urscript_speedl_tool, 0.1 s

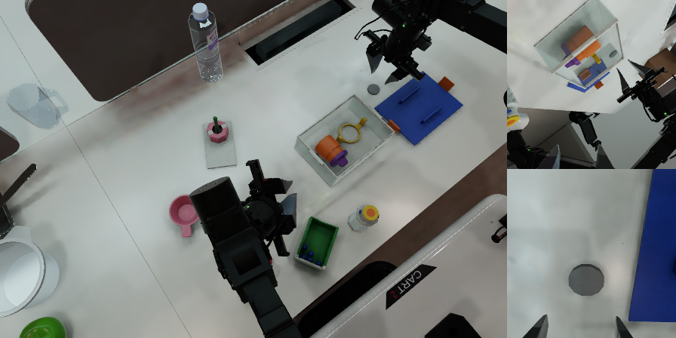R 325 710 536, -1 100 -1, 62 0 -78, 43. L 67 578 188, 52 58 62, -29 -57 77, 24. Camera 772, 0 93 37, 100 0 0

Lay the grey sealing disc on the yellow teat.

speedl(in_tool([0.001, 0.009, 0.089, 0.00, 0.00, 0.00]), a=5) # right
rq_move(130) # right
speedl(in_tool([0.000, 0.000, 0.000, 0.00, 0.00, 0.00]), a=5) # left
rq_move(184) # left
